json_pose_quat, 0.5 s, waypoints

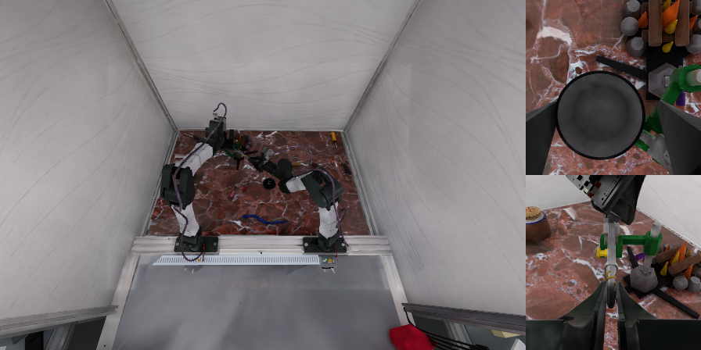R 394 53 165, 54 83 12, 83 -55 7, 8. L 507 217 156, 78 2 -62, -2 -100 -7, 86. Camera -178 4 964, 51 -1 -86, 0 -100 1
{"right": {"position": [0.394, 0.053, 0.165], "rotation": [0.334, -0.572, -0.337, -0.669], "gripper": 0.008}, "left": {"position": [0.507, 0.217, 0.156], "rotation": [0.025, -0.900, 0.024, -0.434], "gripper": 0.086}}

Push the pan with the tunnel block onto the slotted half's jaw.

{"right": {"position": [0.394, 0.053, 0.164], "rotation": [0.334, -0.573, -0.337, -0.668], "gripper": 0.000}, "left": {"position": [0.508, 0.219, 0.154], "rotation": [0.029, -0.902, 0.025, -0.429], "gripper": 0.088}}
